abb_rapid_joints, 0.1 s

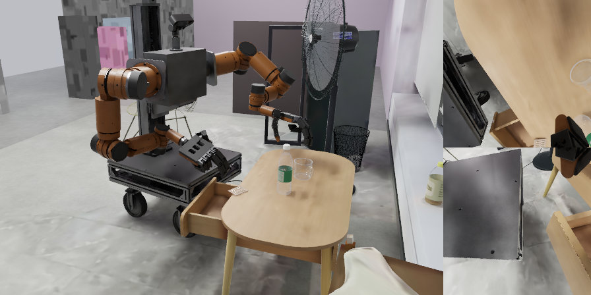R joints 89 -97 28 89 -78 -87 -64, 414 -195 70, -8 62 -78, -69 54 49, 100, tips -96 -63 158, -140 -167 150, -117 -189 146, -37 -90 43, -19 -109 35. L joints -141 -74 -25 90 32 -77 78, 673 89 158, -1 -51 -86, 88 41 -25, 120, tips -93 56 162, -156 184 142, -132 207 138, -37 90 43, -18 109 35. Torso joints 198. Base. Camera 1429 -1656 805, -52 78 -34, 83 55 0
T_ROB_R: MoveAbsJ [88.6,-97.3,27.9,89.0,-77.7,-86.8,-64.2], vmax, fine, tool0;
T_ROB_R: g_MoveTo 100.1;
T_ROB_R: Set_thumb [-95.6,-62.7,157.8];
T_ROB_R: Set_index [-139.6,-166.7,149.7];
T_ROB_R: Set_middle [-116.6,-188.6,145.8];
T_ROB_R: Set_ring [-37.1,-90.4,43.4];
T_ROB_R: Set_little [-19.1,-109.1,34.7];
T_ROB_L: MoveAbsJ [-141.1,-74.1,-25.0,90.4,32.5,-77.5,77.8], vmax, fine, tool0;
T_ROB_L: g_MoveTo 120.2;
T_ROB_L: Set_thumb [-93.4,55.9,161.8];
T_ROB_L: Set_index [-155.5,184.5,142.1];
T_ROB_L: Set_middle [-131.8,206.6,138.0];
T_ROB_L: Set_ring [-36.7,90.3,42.6];
T_ROB_L: Set_little [-18.3,108.8,34.8];
Set_torso [198.4];
Set_base [0.0,0.0,0.0];

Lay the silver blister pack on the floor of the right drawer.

T_ROB_R: MoveAbsJ [99.1,-97.3,28.7,84.4,-72.6,-88.3,-85.4], vmax, fine, tool0;
T_ROB_R: g_MoveTo 99.3;
T_ROB_R: Set_thumb [-94.9,-62.6,157.8];
T_ROB_R: Set_index [-139.8,-166.9,149.6];
T_ROB_R: Set_middle [-117.1,-189.1,145.6];
T_ROB_R: Set_ring [-37.2,-90.6,43.3];
T_ROB_R: Set_little [-19.3,-109.3,34.5];
T_ROB_L: g_MoveTo 119.7;
T_ROB_L: Set_thumb [-92.9,56.3,161.5];
T_ROB_L: Set_index [-155.6,184.5,142.1];
T_ROB_L: Set_middle [-131.9,206.6,138.0];
T_ROB_L: Set_ring [-36.6,90.4,43.0];
T_ROB_L: Set_little [-18.1,108.9,35.5];
